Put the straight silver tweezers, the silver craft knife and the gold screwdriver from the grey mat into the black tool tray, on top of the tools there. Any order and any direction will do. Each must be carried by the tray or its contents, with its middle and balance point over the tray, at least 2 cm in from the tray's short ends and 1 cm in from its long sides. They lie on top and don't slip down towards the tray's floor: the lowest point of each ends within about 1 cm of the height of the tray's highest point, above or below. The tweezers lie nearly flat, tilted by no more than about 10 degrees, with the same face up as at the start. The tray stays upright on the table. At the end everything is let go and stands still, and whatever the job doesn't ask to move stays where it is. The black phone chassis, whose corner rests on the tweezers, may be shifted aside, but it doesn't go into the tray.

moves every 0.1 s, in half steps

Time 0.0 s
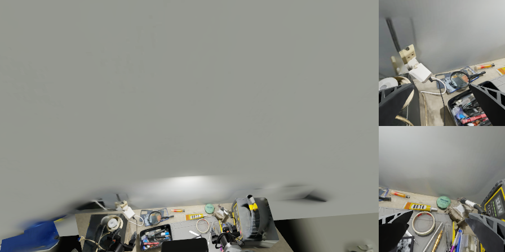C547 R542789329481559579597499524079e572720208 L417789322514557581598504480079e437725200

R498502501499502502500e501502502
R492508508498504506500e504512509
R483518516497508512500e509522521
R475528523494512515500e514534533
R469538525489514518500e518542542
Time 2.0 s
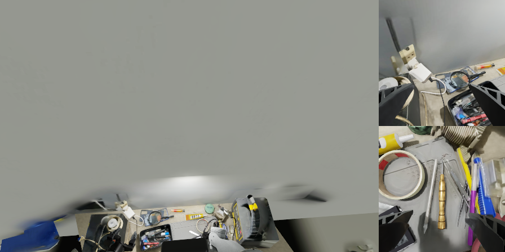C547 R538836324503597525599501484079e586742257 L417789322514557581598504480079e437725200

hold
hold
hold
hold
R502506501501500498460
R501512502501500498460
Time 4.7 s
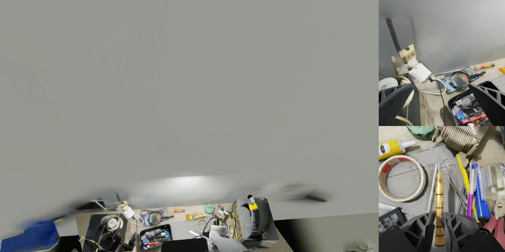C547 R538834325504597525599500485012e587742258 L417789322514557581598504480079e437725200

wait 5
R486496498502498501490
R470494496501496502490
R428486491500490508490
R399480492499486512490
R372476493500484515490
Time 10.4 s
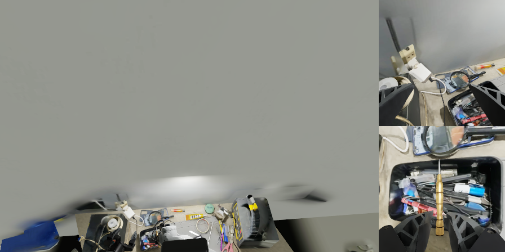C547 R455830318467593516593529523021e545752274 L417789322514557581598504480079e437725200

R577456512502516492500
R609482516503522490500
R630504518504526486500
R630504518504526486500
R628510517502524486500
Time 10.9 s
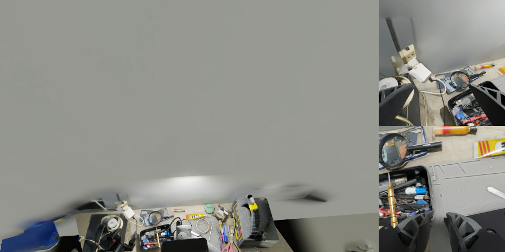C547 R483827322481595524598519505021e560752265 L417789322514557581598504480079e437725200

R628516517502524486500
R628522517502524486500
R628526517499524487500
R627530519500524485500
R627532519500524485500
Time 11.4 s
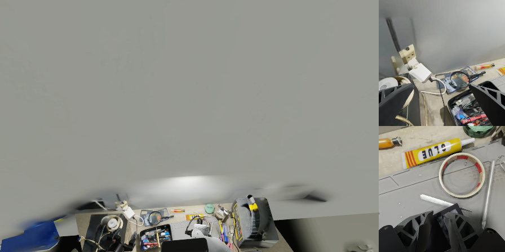C547 R511832327496596527599509486021e572749261 L417789322514557581598504480079e437725200

R616534516497522487500
R608532514497520487500
R574522511500514492500
R548516506499508496500
R522508502
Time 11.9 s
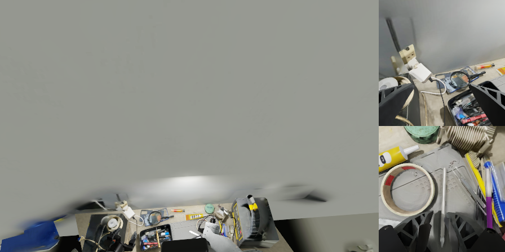C547 R532838330507597525596500472021e577747260 L417789322514557581598504480079e437725200

R512502501
hold
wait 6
R500512506
R503524511
R503532511
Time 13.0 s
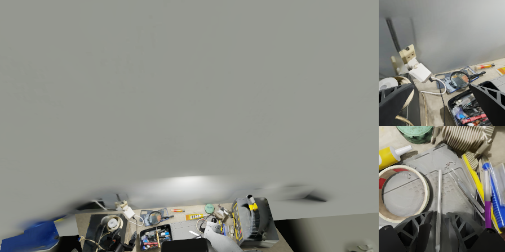C547 R534841331507597525596500472021e577747261 L417789322514557581598504480079e437725200

R500534506
R498526501
R498516501
R496506501500502500478
R496502501500502500478
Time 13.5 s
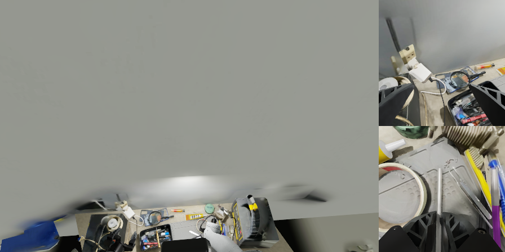C547 R534846332508597525596500471007e576748263 L417789322514557581598504480079e437725200

R496500499500500500491
R498500499500500500495
R498500499500500500495
R498500501500500500495
R498484499
R498468499
R499444502
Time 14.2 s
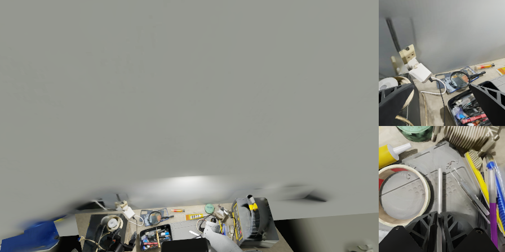C547 R534841331508597524596500471006e576748262 L417789322514557581598504480079e437725200

R504428501
R501452502
R501484502
hold
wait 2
R488496499500496500495
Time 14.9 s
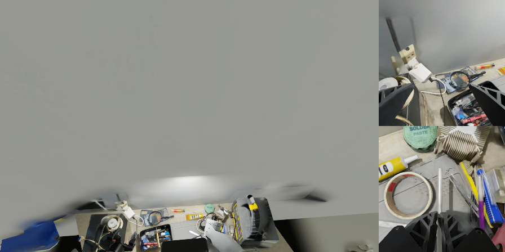C547 R534834332508597525596500471005e578747261 L417789322514557581598504480079e437725200

R471492499500490500495
R428482498502478501495
R396474495502468501495
R367470494501460502495
R360468496501456502495
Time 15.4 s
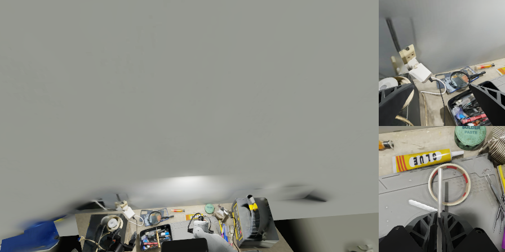C547 R513829330502597526600499496005e570750265 L417789322514557581598504480079e437725200

R356472495501456502495
R356476495502456501495
R357484493502456501495
R356490495501456502495
R358498496502456501495
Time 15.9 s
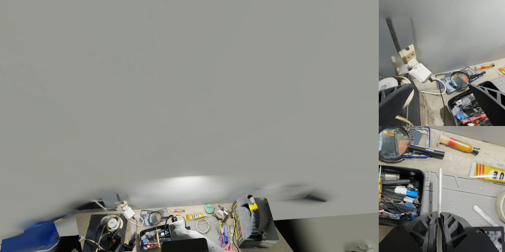C547 R478825327491596525594500534005e553752276 L417789322514557581598504480079e437725200

R358502496502456501495
R393520497502466501495e433480567
R429538502502478501495e449478559
R473548507503488497495
R490544506
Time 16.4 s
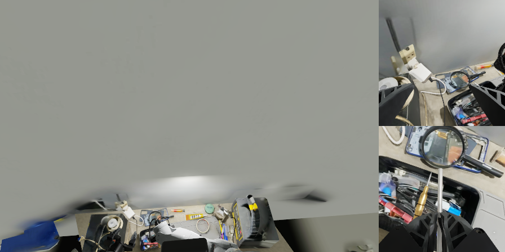C547 R459833327485596523584500554005e539748287 L417789322514557581598504480079e437725200

R499532502
R499520502
R496508501
R498502501
hold
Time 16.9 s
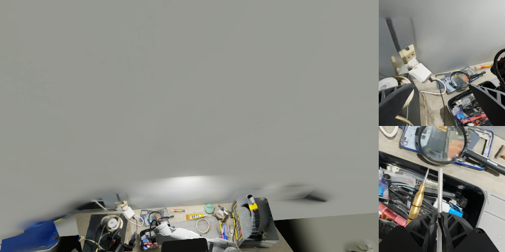C547 R459837327486596523584499554005e537748288 L417789322514557581598504480079e437725200

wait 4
R498498501500500500514
R498498499500500500508
R498500499500500500505
hold
hold
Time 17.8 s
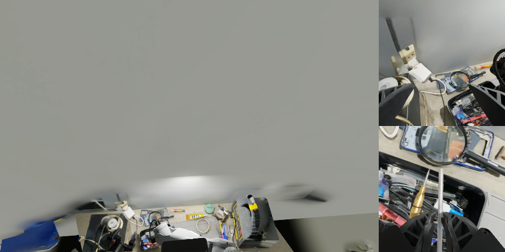C547 R459837327486596523584499554013e538748288 L417789322514557581598504480079e437725200

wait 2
R500486500
R500474500
R514454502499496502500
R532440502500492500500
R574458511500478500509
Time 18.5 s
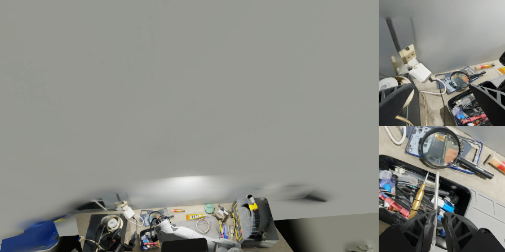C547 R462827327484596522581500559015e545748289 L417789322514557581598504480079e437725200

R604482513499466502509e630472557
R633510520501462496506e640450574
R630518526503460497500
R627532521501462496500
R627542521502464494500
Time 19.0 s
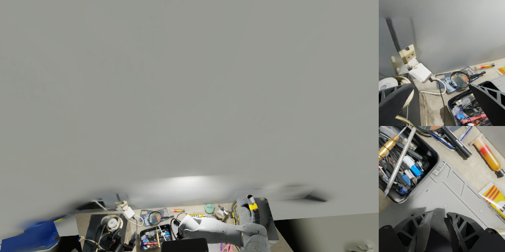C547 R490831329477596514556501583022e573737301 L417789322514557581598504480079e437725200

R611542517501468496500e561438543
R599542516501474496500e542446536
R573530515503482495500
R549520511501488496500
R521508506
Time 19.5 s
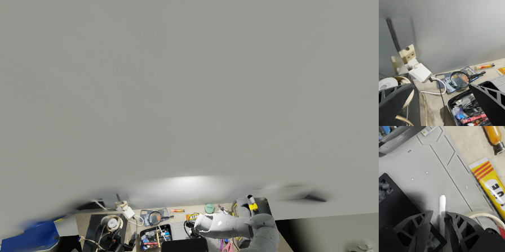C547 R507838331476597510540500592022e582728307 L417789322514557581598504480079e437725200

R515504506
R506500502
R504502501
hold
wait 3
R496512499
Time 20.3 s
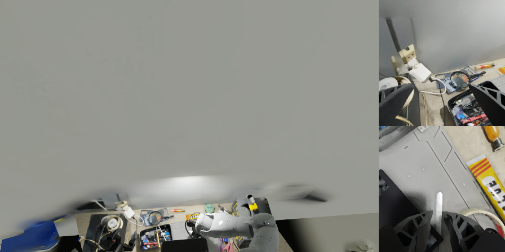C547 R508839332476597511540500592022e581728308 L417789322514557581598504480079e437725200

R492522500
R489532495
R493536496
R497528495
R499516498
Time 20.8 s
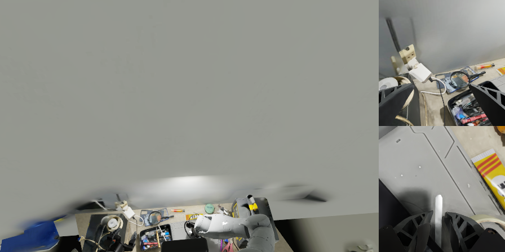C547 R507846332477597511540500592022e577730308 L417789322514557581598504480079e437725200

R497506497500498500477
R497502497500498500477
R499504496500500500490
R499502496500500500493
R499502496500500500493
R499502496498500499493
R507500487
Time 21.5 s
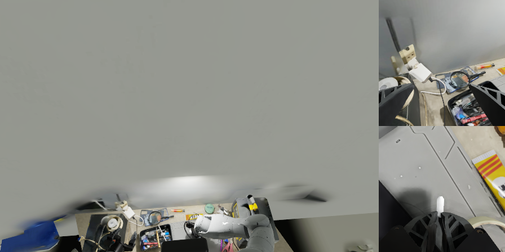C547 R507846332476597511540500592007e577730308 L417789322514557581598504480079e437725200

R516498479
R520498480500484500493
R516500488500470500493
R518498496501456498493
R523496500501448498493
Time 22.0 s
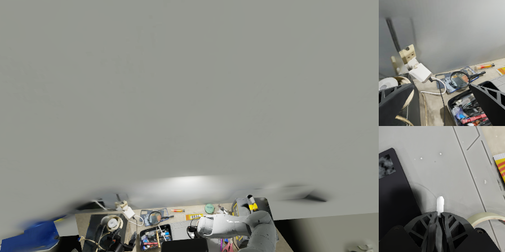C547 R511846328474597503515501599007e579726311 L417789322514557581598504480079e437725200

R522496502502446499493
R520496503502448499493
R512480501501468498493
R507464506500486500493
R499446502
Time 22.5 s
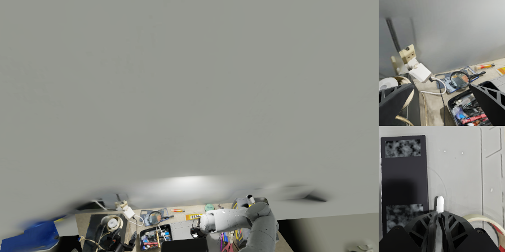C547 R514841328475597496485500599007e579719317 L417789322514557581598504480079e437725200

R501438502
R498458501
R499484504
hold
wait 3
R484494504500508500493
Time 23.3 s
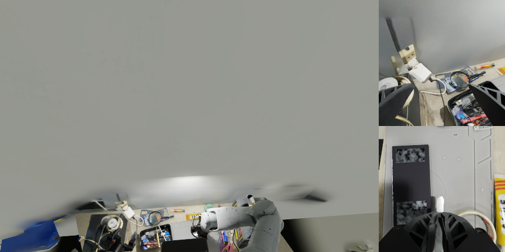C547 R514834328475597496486500599007e582715317 L417789322514557581598504480079e437725200

R471488507500512500493
R433478509502522501493
R406470512502534501493
R377464513499542504493
R368464515499546504493
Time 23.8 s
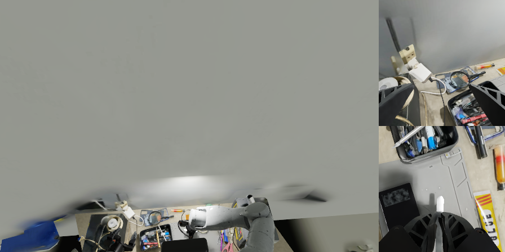C547 R495828333476597505515499599007e574722316 L417789322514557581598504480079e437725200

R363474518499548502493
R360482515499550502493
R363496511497550503493e379556474
R364508508497550503493e365536477
R405530514500534500493
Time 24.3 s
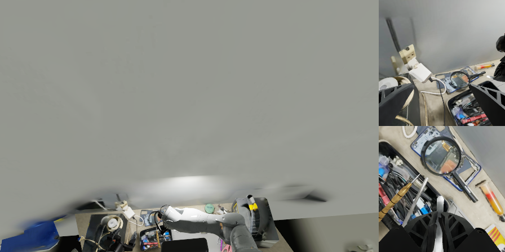C547 R464826338479597515555499583007e549736310 L417789322514557581598504480079e437725200

R437546502498520501493
R481554501501508498493
R493548494
R502534494e482492506
R501520498e487490509
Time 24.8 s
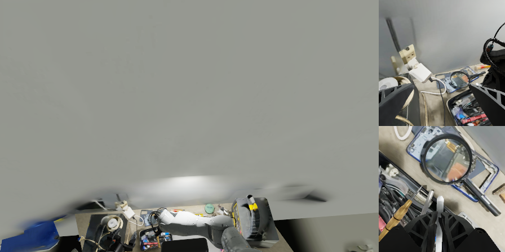C547 R459836338480597515561500580007e537737308 L417789322514557581598504480079e437725200

R499506504
hold
hold
hold
R498500499500500500514
R498500499500500500508
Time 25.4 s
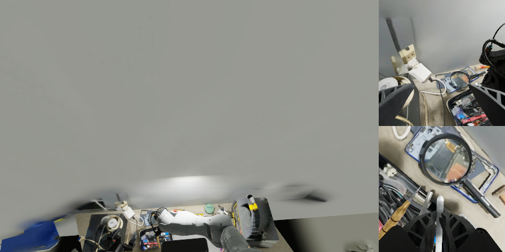C547 R459837338481597516560499580012e537736309 L417789322514557581598504480079e437725200

R500500500500500500506
hold
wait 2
R500490500
R500478500
R502454499
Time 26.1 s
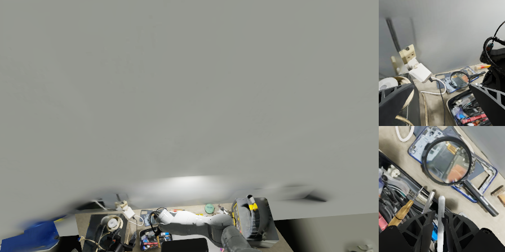C547 R459834338481597516560499580015e538736309 L417789322514557581598504480079e437725200

R503434495
R511434468499500502540e552494516
R520442441499500502540e558496509
R530456431500498500540
R527462430499498502530
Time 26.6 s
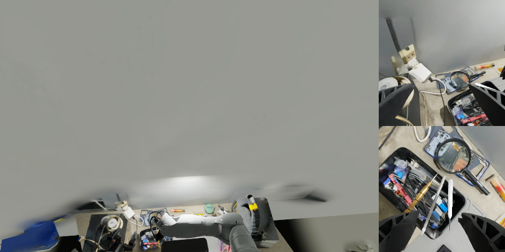C547 R463819327481597516560499580066e549736311 L417789322514557581598504480079e437725200

R518476447498500501518
R512484464498500501506e518490511
R506492485e508484517
R506498502
R503500505
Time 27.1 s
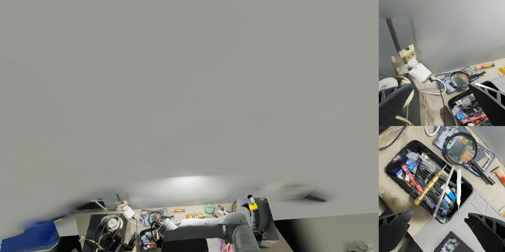C547 R465817321480597515560500580078e553735311 L417789322514557581598504480079e437725200

hold
hold
hold
hold
hold
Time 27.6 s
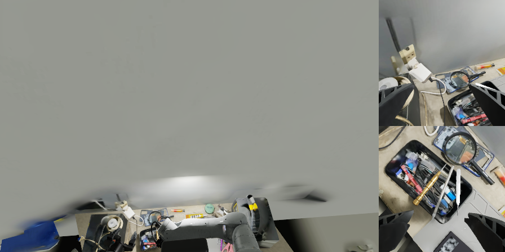C547 R465817321480597515560500580078e553735311 L417789322514557581598504480079e437725200

hold
hold
hold
hold
hold
